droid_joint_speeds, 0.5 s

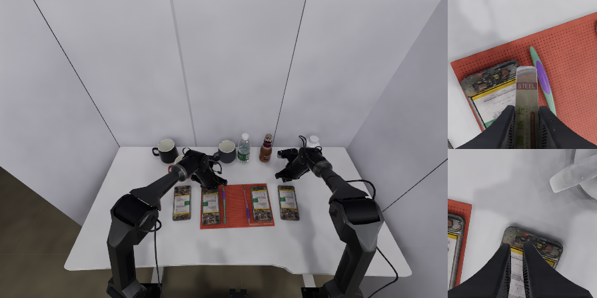R joints 4 110 -84 8 55 -15, 427 -234 74, 20 14 -97, 27 -96 -8, 10. L joints -29 113 -91 -8 62 -13, 370 73 85, 9 -20 -98, -27 -95 17, 19. Camera -87 7 853, 66 3 -75, 2 -100 -2

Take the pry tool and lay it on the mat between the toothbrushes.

[0.09, -0.15, 0.04, 0.35, 0.17, -0.66, 0.79, 0.12, -0.14, 0.16, -0.42, -0.06, 0.96, 0.94]
